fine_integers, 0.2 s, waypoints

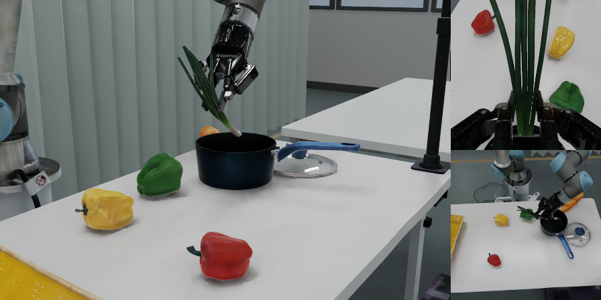R 358 -387 187, -50 -44 -75, -66 75 0, 28. Camera -99 -1384 403, 42 87 -27, 90 -43 0
35767,-38742,18687,8683,-22849,3271,2761

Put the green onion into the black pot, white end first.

35966,-38690,18229,8661,-22836,3296,4
